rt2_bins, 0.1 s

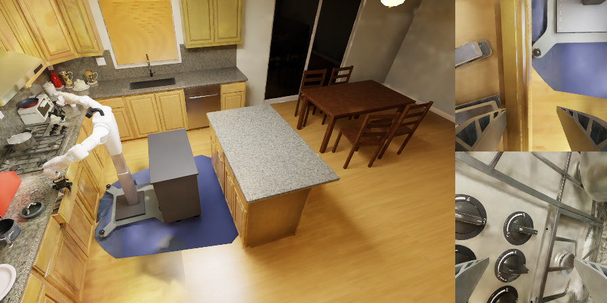R 610 -524 142, 56 21 -80, 77 22 59, 85. L 370 399 -75, -2 -1 -100, -100 -1 2, 44. Camera -608 2021 1444, -22 -74 -64, -96 28 0

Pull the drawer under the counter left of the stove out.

0 128 128 128 128 128 128 0 129 128 129 128 127 128 219
